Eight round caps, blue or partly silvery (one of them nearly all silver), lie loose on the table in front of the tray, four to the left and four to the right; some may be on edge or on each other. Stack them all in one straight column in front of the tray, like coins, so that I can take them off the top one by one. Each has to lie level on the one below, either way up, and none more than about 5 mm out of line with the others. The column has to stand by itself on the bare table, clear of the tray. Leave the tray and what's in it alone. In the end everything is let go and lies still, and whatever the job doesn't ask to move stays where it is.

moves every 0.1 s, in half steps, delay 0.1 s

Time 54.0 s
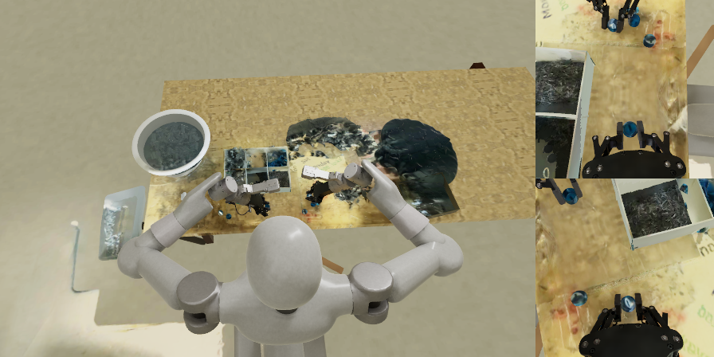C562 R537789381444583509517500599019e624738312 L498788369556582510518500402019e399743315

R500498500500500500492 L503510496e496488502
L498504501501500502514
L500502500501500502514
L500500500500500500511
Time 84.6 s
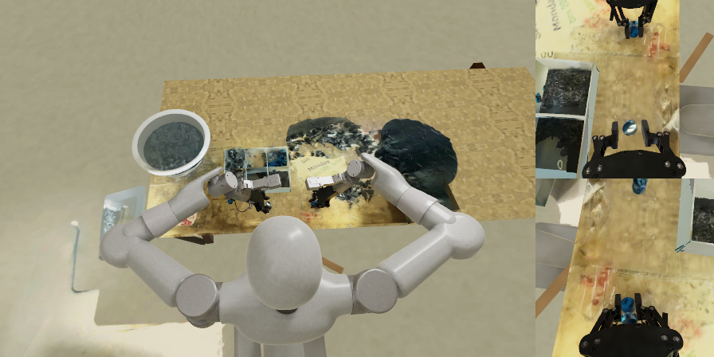C562 R540789371445582487477500597019e623712318 L498779369555583510518500402033e396723318

L488482497
R495498498 L484474499
R496498500 L487478500
R493498499 L481486502500490500500
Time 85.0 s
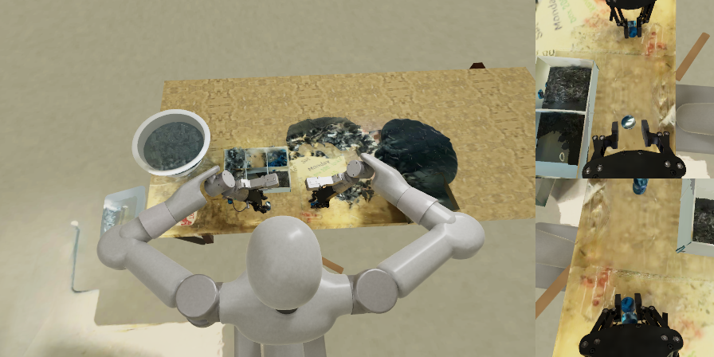C562 R539789371445582487476500597019e623712319 L495776368556583510518500402033e394722316

R491498500 L475492503500480500500
R493498499 L479498503500484500500
R490498498 L478500501500484500500e486492480
R488498499 L475500503500478500500e484492475
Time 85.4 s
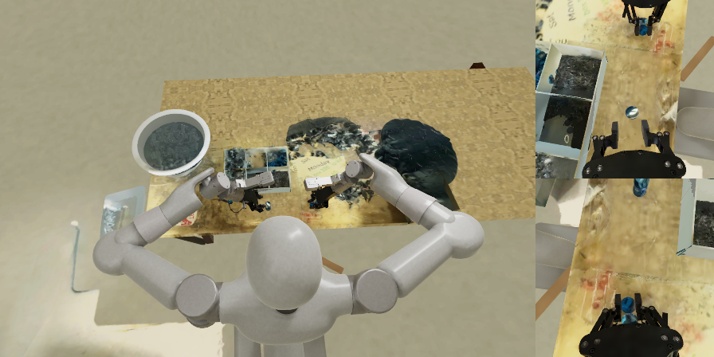C562 R538789371445583487477500597019e623711319 L491775369554582516530499405033e392722312

R490498498 L477500502501484502500
R493488499 L478502501501486502500
R492476497 L475504503500480500500
R493474499 L478502501500482500500
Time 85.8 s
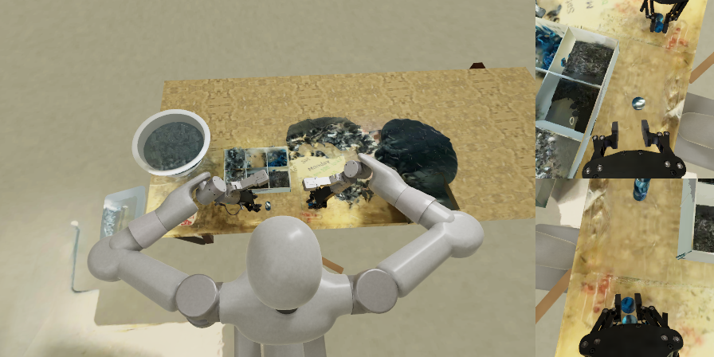C562 R537787370445583487477500597019e622711319 L486775370551583524543500410033e389722308

R487478501500502500490 L480502500500486500500
R480478500500504500490e495484504 L480502500500484500500e489486481
R475476498502504499490 L477504502500482500500e489482481
R487486500 L486500502503490501500
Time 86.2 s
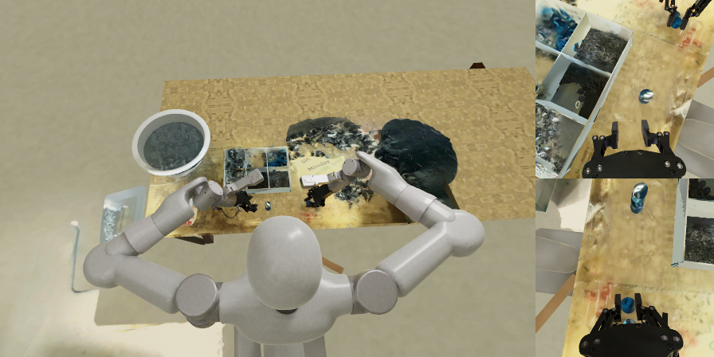C562 R534783370445583488479500598019e622709320 L482776370548583529553499416033e387722304

R482488500500502500490 L486500502503490501500
R476486500 L481502502500484500500
R471482500501504502490 L479504503500482500500
R482488500 L487502501500490500500
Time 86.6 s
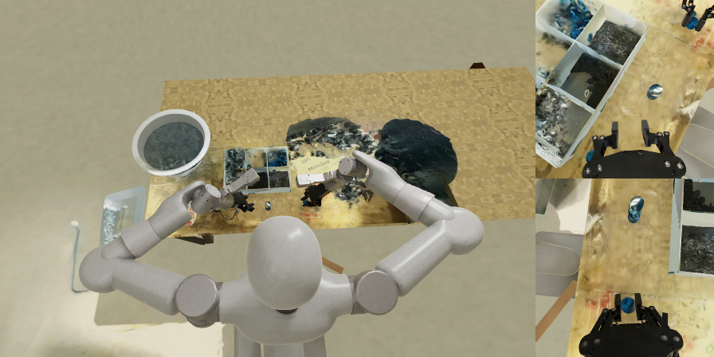C562 R530781370445583489482501598019e621708321 L478777371544583535562500421033e386721301

R481490498 L487502500500490500500e496486491
R475488498500502500490 L481502502500484500500e494486487
R471486498500504500490 L476502505501482502500
R482490500 L487500501501490502500
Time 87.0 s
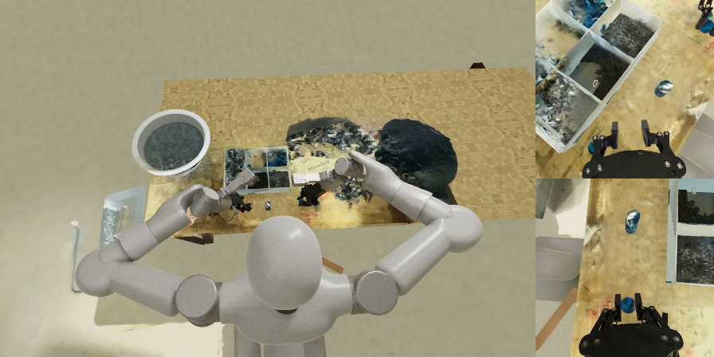C562 R526779370445583490484501599019e620707322 L476777371541583538568500427033e385720299

R482492500 L487502501500490500500
R475490498503504501490 L483504501500486500500
R469488499 L477506502500482500500
R480492496 L487504500500490500500
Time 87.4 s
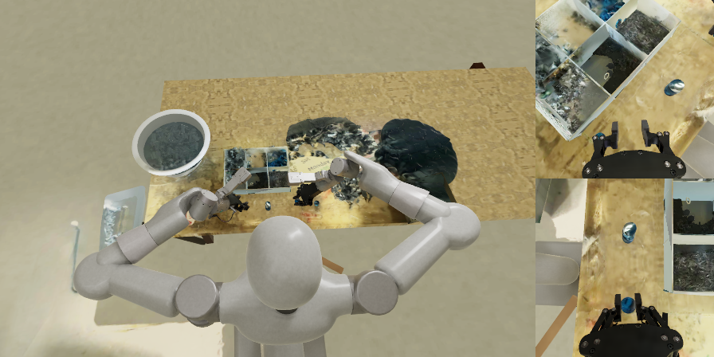C562 R522778370444583492486500599019e619707323 L472778371537583542575500434033e384720297

R479492499500502500490 L487504500500490500500
R475490498500504500490 L482506500500484500500
R470490497500504500490 L478508499500482500500
R481494498 L488506499500490500500
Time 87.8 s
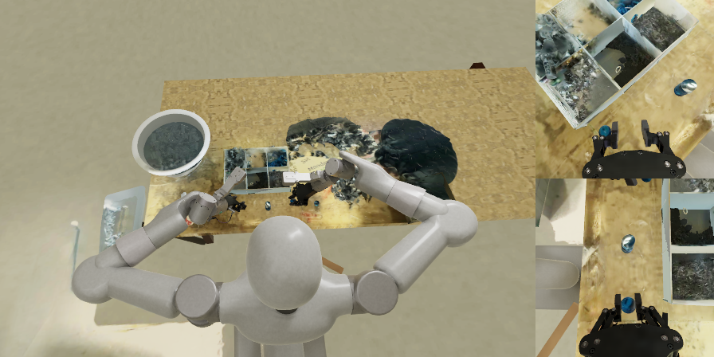C562 R518776369444583494489500599019e617706325 L469778372533582546581500442033e384720295

R481494498 L488504499500490500500
R478494499500502500490 L485504500500488500500
R475494498500504500490 L483506501498486501500
R477496498e493510510 L485506500498488501500
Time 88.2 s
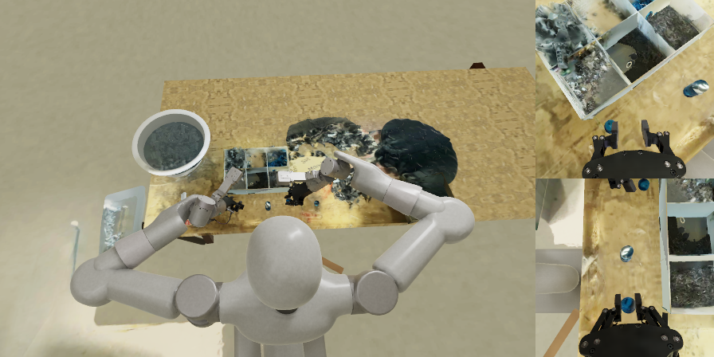C562 R513775369444583495491500600019e615706327 L465779372528583549587500451033e383720293

R479496497500502500490e493512510 L488504499500490500500
R480498496 L488504499500490500500
R482498495 L488504499500490500500
R483498497500502500490 L489504501500492500500
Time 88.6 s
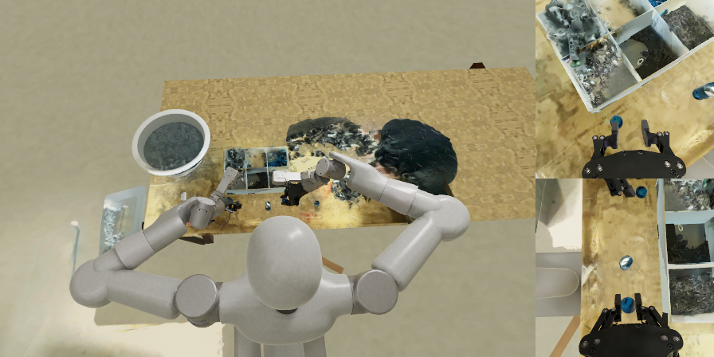C562 R510774369444583496492500600019e614707329 L463780372525583551590500456033e383720293

R486498498 L491504500500492500500
R488498497 L491504500500492500500
R490498498499502503490 L495504498
R490500498 L493504499498496501500
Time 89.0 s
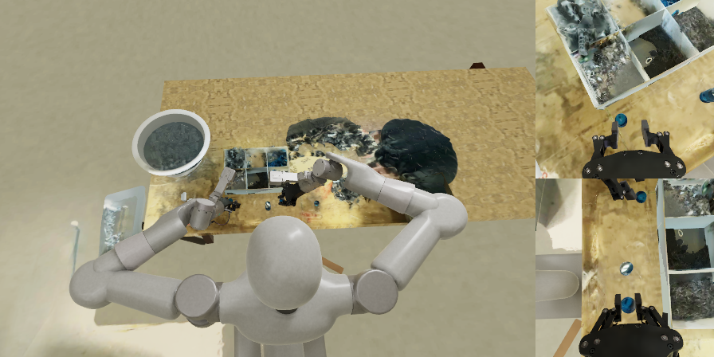C562 R507774369444583497494500600019e613707330 L461780373522582552592500461033e383720292

R490500498 L493504499500494500500
R490500498 L494502501
R491500500 L495502498500496500500
R494500501 L496502500
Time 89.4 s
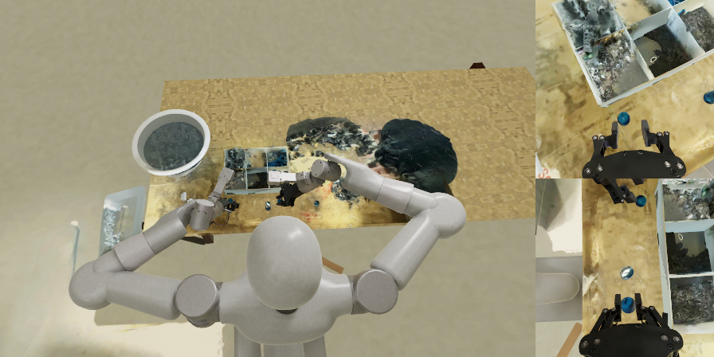C562 R506774369443582497494500600019e612708331 L460781373520582553593500464033e383720292

R494500501500502500490 L496504500498496501500
R493500499 L496502500
R492500497 L496502500500496500500
R492500497 L495502503
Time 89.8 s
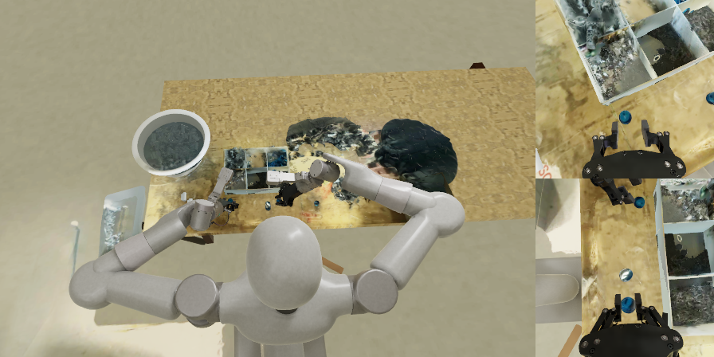C562 R505774369444583497495500600019e611708331 L459781373519583553594500467033e383720292

R493500499 L496502500500496500500
R493498499 L496502500
R494498501500502500490 L496502497500496500500
R494500501 L495502498
